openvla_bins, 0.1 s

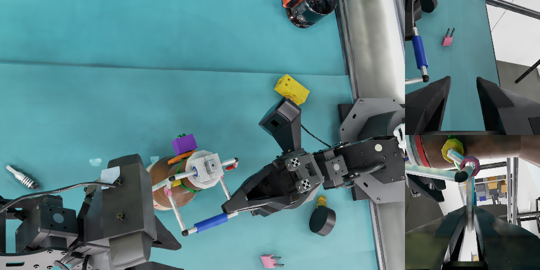R 38 93 606, -87 25 -43, -32 37 87, 2. L -31 135 505, 72 27 64, 15 84 -52, 23. Camera 696, 37 -21 -90

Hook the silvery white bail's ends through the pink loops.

128 128 128 128 128 128 0 118 112 137 145 119 117 61
